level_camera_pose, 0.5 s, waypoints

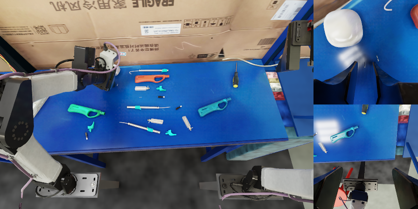R 348 382 271, 0 88 48, 100 0 -1, 87. L -210 684 410, 34 77 54, 85 0 -53, 26. Camera 702, -1 91 41, 100 1 0
R587596318500588548600500499087 L448671352534577554585500447026

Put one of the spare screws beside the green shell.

L448674351534579551585499447025
